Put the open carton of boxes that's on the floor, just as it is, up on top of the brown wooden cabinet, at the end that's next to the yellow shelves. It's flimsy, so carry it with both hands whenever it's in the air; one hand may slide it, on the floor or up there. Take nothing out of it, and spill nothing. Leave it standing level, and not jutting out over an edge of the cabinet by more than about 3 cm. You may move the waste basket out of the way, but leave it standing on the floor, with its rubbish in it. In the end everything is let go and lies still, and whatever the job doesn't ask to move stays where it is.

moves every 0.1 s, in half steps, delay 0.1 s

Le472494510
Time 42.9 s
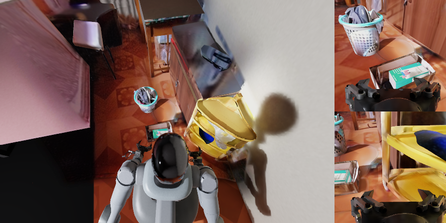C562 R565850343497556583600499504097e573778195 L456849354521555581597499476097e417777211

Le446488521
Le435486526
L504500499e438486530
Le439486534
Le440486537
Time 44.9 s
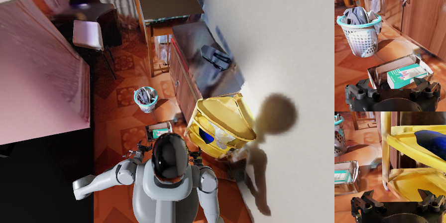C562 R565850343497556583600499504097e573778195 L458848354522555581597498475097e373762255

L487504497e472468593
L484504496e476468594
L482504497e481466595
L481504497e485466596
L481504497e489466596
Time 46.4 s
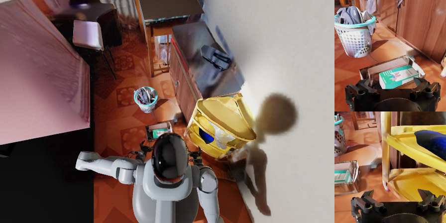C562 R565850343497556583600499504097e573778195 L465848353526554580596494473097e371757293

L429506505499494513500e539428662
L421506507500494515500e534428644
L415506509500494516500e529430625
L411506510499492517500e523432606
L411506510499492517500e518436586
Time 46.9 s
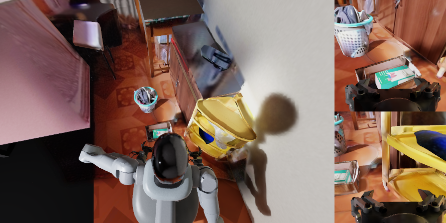C562 R565850343497556583600499504097e573778195 L467848353527554580596493472097e374755304

L413506510500492516500e513442569
L418506510500492515500
L424506509499492513500
L429504507499490511500e501464527
L437504505499490511500e504470528
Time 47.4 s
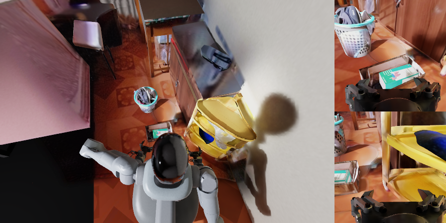C562 R565850343497556583600499504097e573778195 L464848353526554580596495472097e375751310

L441502506501492510500
L437504505500490508500
L437504505498490509500
L455504502498494509500
L474504497
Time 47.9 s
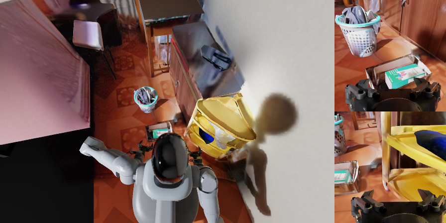C562 R565850343497556583600499504097e573778195 L458848354521555581597499475097e375749313

L484504496
L492502500
L494502500
L496500499
hold
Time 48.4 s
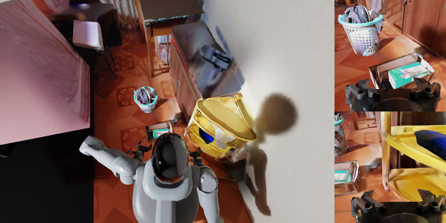C562 R565850343497556583600499504097e573779196 L457849354520556581597500476097e376749313

hold
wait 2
R481508522500498500486 L497508511500496500487
R462514544498496501486 L494516522498490501487
R460512544498496501491e520544542 L497514526500490500491
R460516542498496501484e527540544 L499514527500490500483e504522491
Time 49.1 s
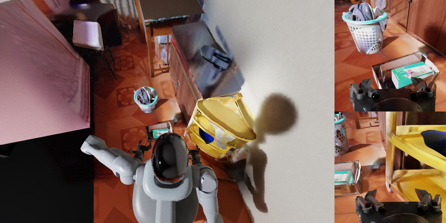C562 R559853350495557582600499506082e573785202 L455851357515557581598500482082e377751315

R453522546498494501486 L495522528498488501485e503526487
R450522551498494501490 L493522533500488500490
R467516532 L498514521500494500500
R467516532500498500487e518528541 L496516522500492500486
R460524542498498501488e519534555 L495524528498488501486e509528495
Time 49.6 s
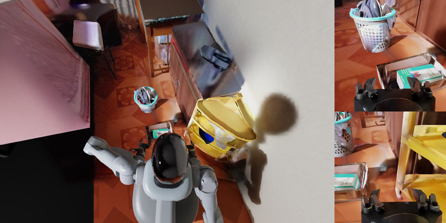C562 R549857361493558581600500509063e575795213 L454856363507558581600500492063e379756315

R449526549498494501492 L496526537500486500490e510532493
R467518530 L496518524500492500500
R467520530498496501490 L496520524500492500490
R459526540498496499490e508530558 L495528526498490499490
R452528551498496501493e509532570 L496530532500490500493e512530492
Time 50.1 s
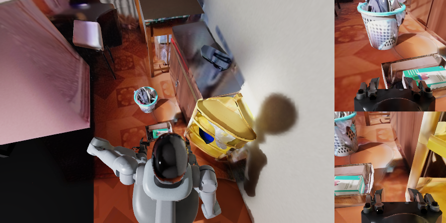C562 R539862372490559580599500512050e575802225 L452863370499560580600500501049e382762315

R466522528 L496518522500494500500e503526482
R468524528498496499492 L495522520500492500492
R459530538498496499492 L493528527500490500492
R451530549498498501495e499524571 L495534528498490501494
R467524530e515512554 L495522520500494500500e507522488
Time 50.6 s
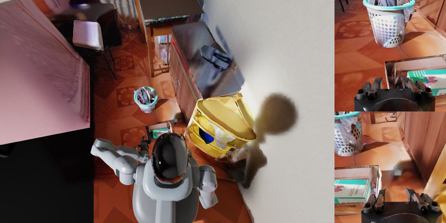C562 R530868381488560579599500514042e574808238 L451869375493561579600500508041e385767315

R466524528499496498495 L498520521500494500495e506526484
R462534535498494499495 L491530521498492501500
R455532541 L497528526500492500500
R467524530e504508551 L497522518500494500500
R470522521e515504548 L497518513500496500500e507520488
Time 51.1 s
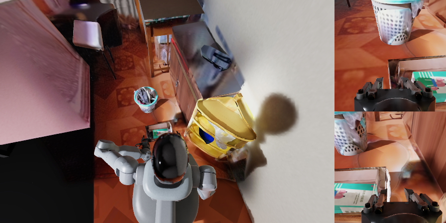C562 R521875390486561578599501517037e573811251 L450875380489561578599500514036e388773314

R479518520499496498500 L497516513500496500500e505520482
R481518516 L497516511
R483514515 L499512511502498499500
R483512513e511500532 L498510507500496500500
R484508511e520498534 L502508506
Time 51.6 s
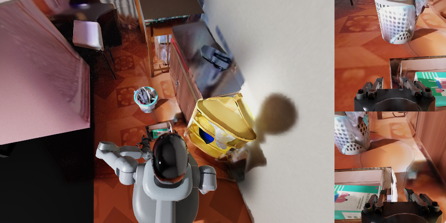C562 R517878394485561578598501518037e574812259 L450879381486562578599500517036e390776312

R492508508 L500506508e502512485
R491510507499498498500 L498508507e501514481
R493508510 L497508505500498500500
R490504509e513498525 L500504506
R493502504e516496520 L503502503
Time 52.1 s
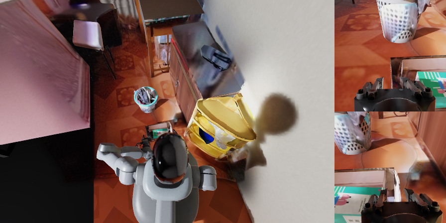C562 R515880396485561577598501518037e576812263 L449880383486562577598500518036e390777310

hold
R504504499
hold
hold
hold
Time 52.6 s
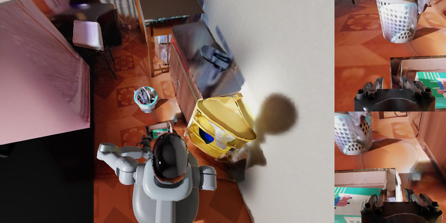C562 R515880396485561577598500519037e577812266 L449880383486562577598500518036e391778311

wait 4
R498516509500498500489 L498518509500500500490
R497534518500498500489 L497536518500500500490
R497546518498500501487 L493544521500498500487
R492548517498500501492 L491544521502498499492
R492544517500500500491e492498538 L493538521502500499490
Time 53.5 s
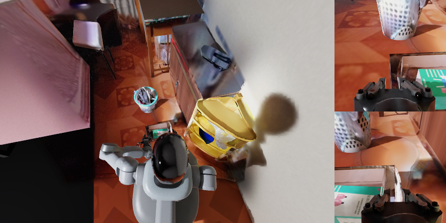C562 R515888399485561577598500519022e576812270 L450888386486562577598499518022e394781311

R492538515500500500494e496498538 L490536517501500502494e515522487
R494530508499498498493 L492526515501500502493e510520485
R495524504 L494520508
R492512502 L496508507
R495506504 L499504504
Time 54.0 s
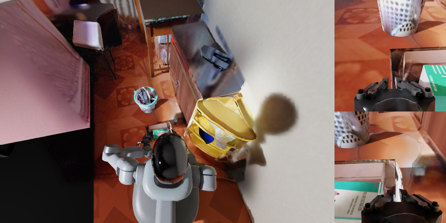C562 R514894402485561577598500519013e574811276 L448894389486561578598500518013e397785309

R494502502500500500487e506496513 L501502502499500498487
R494500502500500500487e508496512 L501502502499500498487
R496498499500498500494 L500500500500500500494
R494498500
R494498500
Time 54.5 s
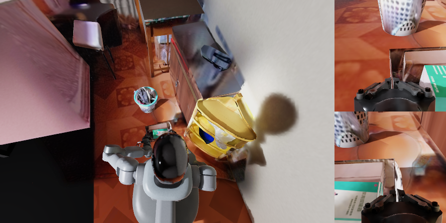C562 R514895402485562577598500519004e575811277 L448895389486562577598500519003e396785309

R494498500
R495486497 L502488501
R497474497 L503476503
R507450494501506502497 L511452511502508499497e476480494
R516432489502512501497 L517434518502512499497e468470498
R523422485502516501497 L527426522502514499497
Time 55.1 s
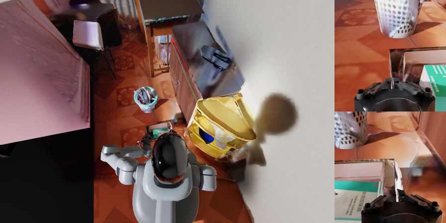C562 R517888400488563577599499515004e578811274 L450888390489562577599500514003e394782309

R531420483502518501497e522496469 L534422526502518499497
R523432487503514503497e521496480 L529438523501514498497
R516448489502510501497 L523456514501510498497
R506474492 L512480507500506500497
R496486501 L504490505
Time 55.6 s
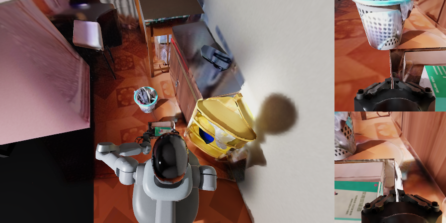C562 R523876396498563578600499504004e581810268 L455875394498562578600500503003e388775311

R494492502 L501496504
R494492502 L501496502
R494492502 L501496502
R494492502 L501496502
R494492502
R494494502
R494496502
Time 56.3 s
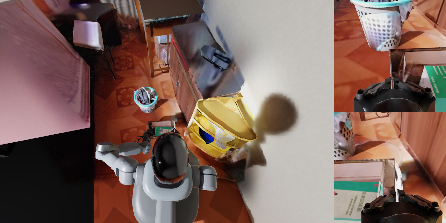C562 R523875396498562578600500503004e581810267 L455875394498562579600500503003e387774311

R494496502
R494496502
R496498501
R496498501
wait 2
R503472497 L507474496
R510446491 L514448492
R522418488 L526418491
R527406484 L532404489
R529392486e546484493 L534392488
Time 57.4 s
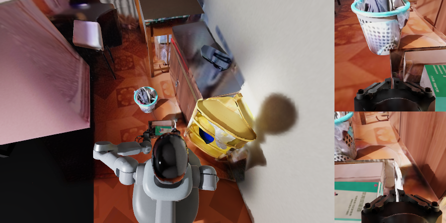C562 R526860394498562578600500503004e585809265 L458861392497562578600501503004e385770311

R529390484e550480501 L534388486501502496497
R529386484 L534384486
R531386483502502499497 L534384486
R531388483 L536386488
R529390484e565466540 L534386486
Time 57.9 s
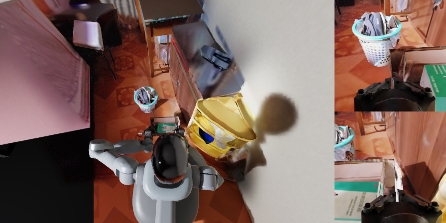C562 R533830389498563578600501501004e595804268 L465831387497562578600501503004e381762314

R529386486e584452562 L534384486501504498497
R531386483 L536384486e504474530
R531388483 L535386484e512476536
R531386485e555448564 L534384486
R530384488e548446568 L534384488
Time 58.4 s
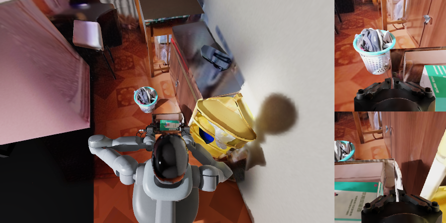C562 R540802384499563578600501501004e612786284 L473803383500563578600499501003e385744324

R528386488503500497496 L530384489
R522386488 L522372488504502505497e572216586
R527388478500498494495e616230588 L523350485505504505500e560254537
R532392474498500494495e571278538 L530346488507506502500e541310497
R537384483501502496495e546326502 L536360496510506499500
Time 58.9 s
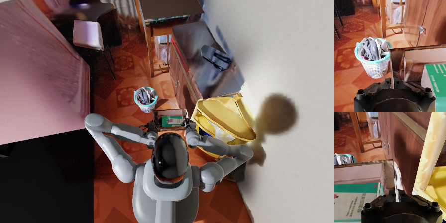C562 R545774380499563578600501501004e631747302 L478774380499563578600501501004e393704335

R531382493 L532380497504504499497
R527382499 L529380500
R512384520 L514384521505502496497e481440447
R498388536504504501496 L499388540505504496497
R476402555e467394536 L477402558
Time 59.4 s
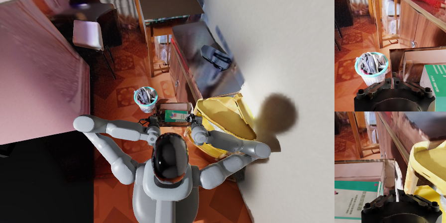C562 R547749381500563578600500500004e633719304 L480750381500562578600502498004e392688326

R463412568502504499496e453402548 L464414572503502495497
R460416573502504499496 L461420577e460502447
R463414575502506501496 L464418579501500496497e476490457
R478412577502506501497 L479418583501504496497
R490410577502506501497e457436518 L491422586501504496497
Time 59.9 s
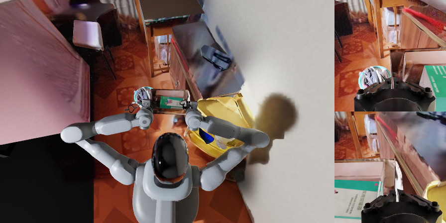C562 R538728399503562578600499497004e622699314 L471727403504562579600501495003e385686317

R517416574502510501497e471440500 L516428587501506496497
R534418571502512501497 L537428587501508498497
R547438556502510501497 L548450570499508498498e548464530
R551452542503508503497 L552464554501506496498
R555460534503508503497e509472466 L556472545501506498498
